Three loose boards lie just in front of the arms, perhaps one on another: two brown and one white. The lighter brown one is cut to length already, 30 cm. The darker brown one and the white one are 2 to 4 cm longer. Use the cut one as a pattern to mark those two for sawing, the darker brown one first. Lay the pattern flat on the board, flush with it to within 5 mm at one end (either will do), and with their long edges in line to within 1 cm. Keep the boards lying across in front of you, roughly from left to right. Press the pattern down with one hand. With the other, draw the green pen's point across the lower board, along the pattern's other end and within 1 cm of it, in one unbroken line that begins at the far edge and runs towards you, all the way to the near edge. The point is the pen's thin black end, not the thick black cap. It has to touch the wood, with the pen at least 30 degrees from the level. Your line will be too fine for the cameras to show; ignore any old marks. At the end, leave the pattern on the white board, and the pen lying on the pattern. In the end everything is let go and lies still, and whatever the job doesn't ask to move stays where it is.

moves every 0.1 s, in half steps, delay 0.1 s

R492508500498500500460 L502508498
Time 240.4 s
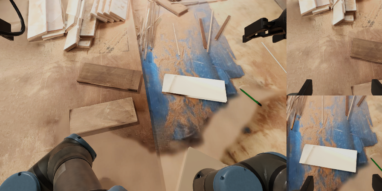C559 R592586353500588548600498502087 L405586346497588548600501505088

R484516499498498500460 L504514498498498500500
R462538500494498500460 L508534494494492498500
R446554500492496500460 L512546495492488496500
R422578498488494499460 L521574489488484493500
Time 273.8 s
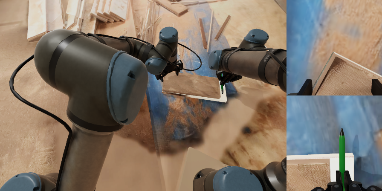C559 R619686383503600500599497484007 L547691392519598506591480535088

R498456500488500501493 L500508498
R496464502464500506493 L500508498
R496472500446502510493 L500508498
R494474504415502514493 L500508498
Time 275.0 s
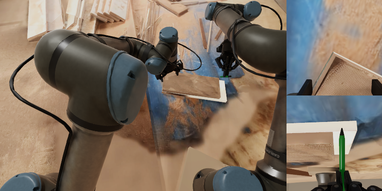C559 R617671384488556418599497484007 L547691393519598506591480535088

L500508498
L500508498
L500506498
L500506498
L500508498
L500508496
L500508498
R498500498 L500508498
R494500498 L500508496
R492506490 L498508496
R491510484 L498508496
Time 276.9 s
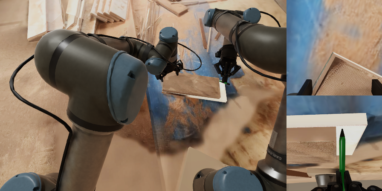C559 R614674375488556418599498484007 L547691393519598507591479535088

R494502460 L498508496
R494502460 L498508496
R494502460 L500508496
R492504460 L498508496
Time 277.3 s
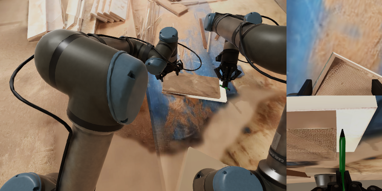C559 R613674368488556418599498484007 L547691393519598507591479535088

R492504460 L498508496
R494502462 L498508496
R494502460 L498508496
R494502460 L498508496
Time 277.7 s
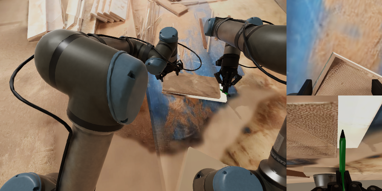C559 R612675361488556418599498484007 L547691393519598507591479535088

R492504460 L498508496
R494502460 L498508496
R494502460 L498508496
R494502460 L498508496
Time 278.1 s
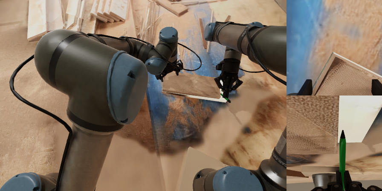C559 R611675353488556418599498484007 L547691393519598507591479535088

R492504462 L498508496
R494504462 L498508496
R494502462 L498508496
R496502464 L498508496
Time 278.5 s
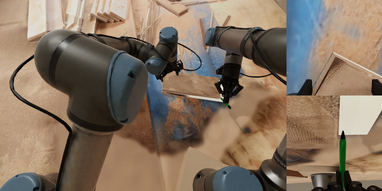C559 R610676346488556418599498484007 L547691393519598507591479535088

R495496474 L498508496
R497492484 L498508496
R498486494 L498508496
R498482496 L498508496
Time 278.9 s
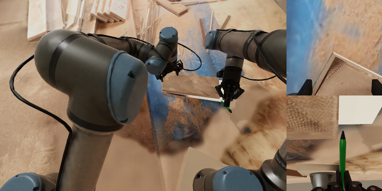C559 R609675342488556418599498484007 L547691393519598507591479535088

R500488500 L498508496
R500494502 L498508496
L498508496
L498508496
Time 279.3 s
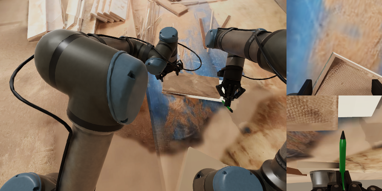C559 R609673342488556418599498484007 L547691393519598507591479535088

L498508496
L498508496
L498508496
L498508496
L498508496
L498508496
R496492510504506498493 L498498496
R489482518510510496493 L498486496
R476476545526524493493 L492458498
R467474565541534490493 L490432502
R454496594555552480493 L476418505
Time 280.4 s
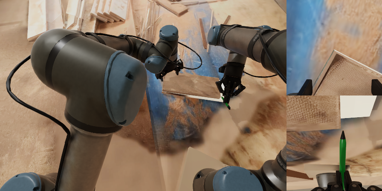C559 R606671347483564425597497475007 L546687392519598506592480535088

R445516610563560475493 L466422506
R443534616564562467493 L454428510
R445536610558558465493 L450432508
R458542584541548468493 L450436508
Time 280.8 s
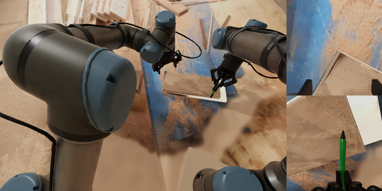C559 R597674366476590463581498441007 L540673393519598506592480535088

R469548565531538473493 L454440506
R484538535517520485493 L466456504
R491526520508510490493 L476470503
R498510504 L490488502
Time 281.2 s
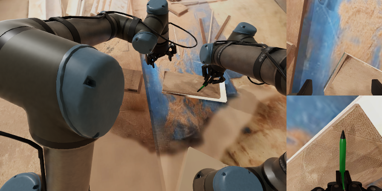C559 R592681377484598485566499425007 L532664394519598506592480535088

R498506500 L496494500
hold
hold
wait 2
R500500498500500500528
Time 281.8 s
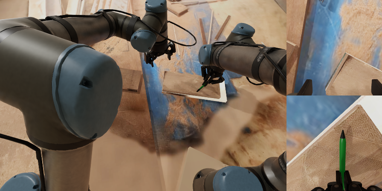C559 R592682378485598485566498425007 L531663395519598506591480535088

R500498498500500500528
R500498498500500500528
R500496500500500500517
R500488500500500500505
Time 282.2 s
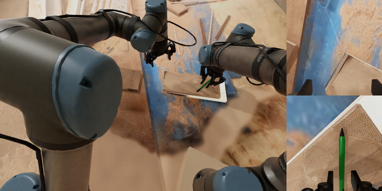C559 R592682377485598485566498425033 L531663395519598506591480535088

R500478500
R498450502500500500540
R498430502500500500540
R496410504502500500540
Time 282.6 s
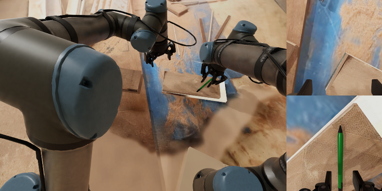C559 R591677377485598484566498425042 L531663395519598506591480535088

R498404502502500500540
R496402502502500500527
R498404502500500500515
R498428502
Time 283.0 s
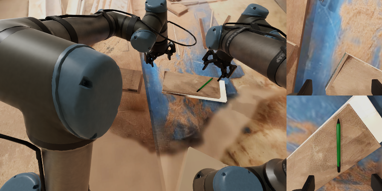C559 R591661377485598485566498425086 L531663395519598506591480535088

R498448502
R498478500
R498488502
R500498502
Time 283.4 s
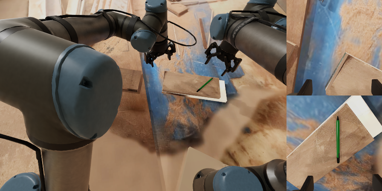C559 R591652377485598485566498425088 L531663394519598506591480535088

hold
hold
hold
hold
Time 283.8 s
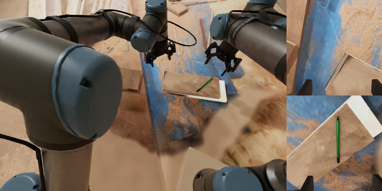C559 R591652377485598485566498425088 L531663394519598506591480535088

hold
hold
hold
hold
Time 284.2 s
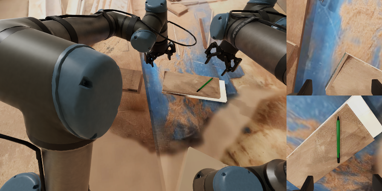C559 R591652377485598485566498425088 L531663394519598506591480535088

hold
hold
hold
hold
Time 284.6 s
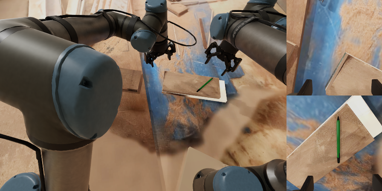C559 R591652377485598485566498425088 L531663394519598506591480535088

done
